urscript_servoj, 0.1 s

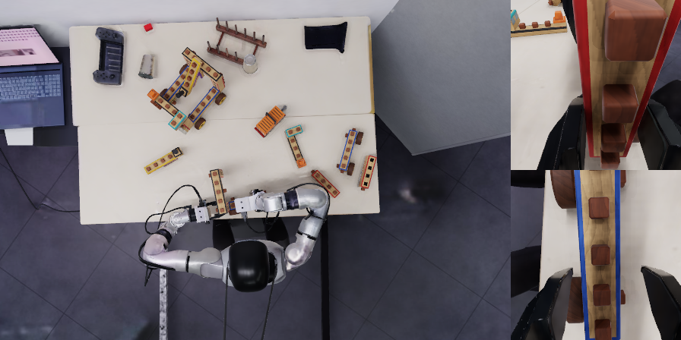R joints -94 -43 68 -32 86 74 3, 191 -14 90, 1 29 -96, 99 11 5, 51. L joints -45 91 -93 -11 -54 -49 -35, 173 98 94, 12 -96 -26, -99 -12 -2, 31. Camera 240 -24 1505, 5 -1 -100, -9 -100 0
servoj([-1.6345, -0.7510, 1.1904, -0.5507, 1.4950, 1.3001, 0.0609]) # right
rq_move(97) # right
servoj([-0.7772, 1.5957, -1.6267, -0.1875, -0.9436, -0.8582, -0.6141]) # left
rq_move(159) # left

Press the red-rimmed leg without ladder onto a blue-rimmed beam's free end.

servoj([-1.7993, -0.9306, 1.0767, -0.5562, 1.7146, 1.4193, 0.1550]) # right
rq_move(95) # right
rq_move(255) # left
